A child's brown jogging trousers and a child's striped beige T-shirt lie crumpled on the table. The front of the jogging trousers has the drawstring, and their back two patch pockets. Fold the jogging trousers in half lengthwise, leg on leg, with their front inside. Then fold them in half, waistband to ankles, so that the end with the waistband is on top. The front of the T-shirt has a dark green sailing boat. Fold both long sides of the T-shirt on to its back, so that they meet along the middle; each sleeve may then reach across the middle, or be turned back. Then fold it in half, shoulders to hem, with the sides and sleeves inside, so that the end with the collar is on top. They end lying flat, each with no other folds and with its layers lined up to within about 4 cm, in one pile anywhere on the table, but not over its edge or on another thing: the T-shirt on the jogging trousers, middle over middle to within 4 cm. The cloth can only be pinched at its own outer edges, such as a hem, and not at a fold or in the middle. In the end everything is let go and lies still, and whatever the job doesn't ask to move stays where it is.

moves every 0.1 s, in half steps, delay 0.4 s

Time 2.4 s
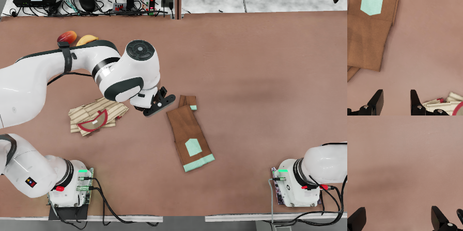C569 R643634406502600493600497492090e634590296 L475698330496600499410496457040e379588275

L646572422499598498500
L649572421499598498500
L651574419499600498500
L654574416499600498500
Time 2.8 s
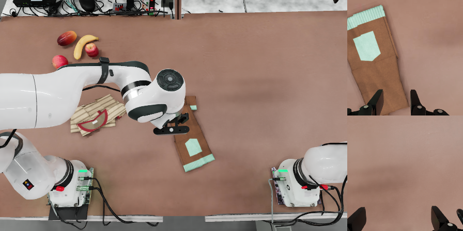C569 R643634406502600493600497492090e634590296 L494709316496600499400496507040e391591284

L657576415497600497500
L644568424497588497500
L629562434497578497500
L596544457499558498500
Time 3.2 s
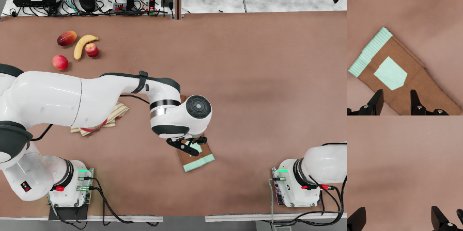C569 R643634406502600493600497492090e634590296 L513720303496600501417496555040e407599293

L571528473500542500500
L542508490502524501500
L524496502502514501500
L513490505504508501500
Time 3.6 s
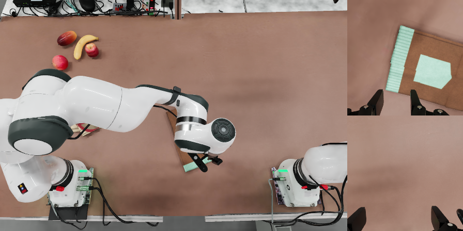C569 R643634406502600493600497492090e634590296 L531731290499600500446499584040e421610298

L506488508504506501500
L505490505504506501500
L505492503
L505494503
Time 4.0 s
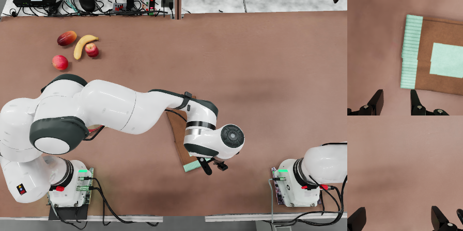C569 R643634406502600493600497492090e634590296 L535733289499600500454500589040e426616299

L504496501
hold
hold
L500504500
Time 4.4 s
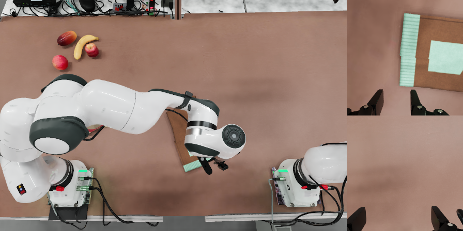C569 R643634406502600493600497492090e634590296 L536732289499600501455498589040e426616299

L500504500
hold
hold
hold
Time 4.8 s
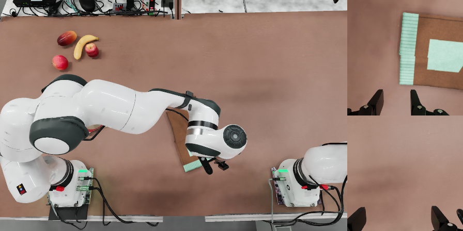C569 R643634406502600493600497492090e634590296 L536731289498600502456498590040e426616299

hold
L500506500
L500514500
L499536502498498499500
L499556502
L503582505
L504600507499494498500
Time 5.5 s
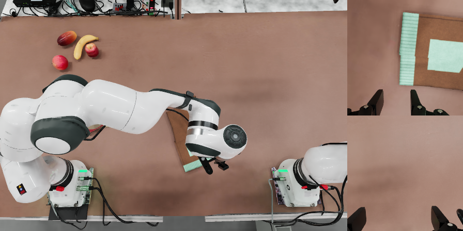C569 R643634406502600493600497492090e634590296 L536732289498600502456498590040e427617299

L504600507499492496500
L505594505499492496500
L508568502501492496500
L508546502503492497500
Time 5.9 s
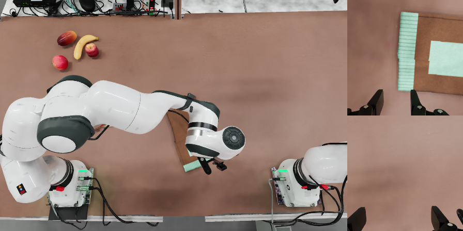C569 R643634406502600493600497492090e634590296 L535741290497600501457498590040e429620301

L510522501503494497500
L510506501503494495500
L510500503503494495500
L507498504503494495500
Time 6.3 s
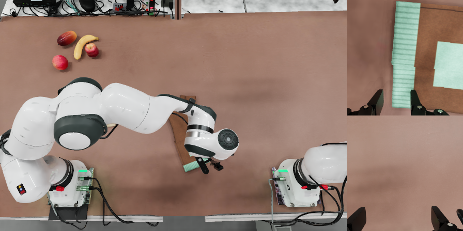C569 R643634406502600493600497492090e634590296 L534754290497600499456499590040e432626303

L505500503503494497500
L505500503503496497500
L503500503
hold
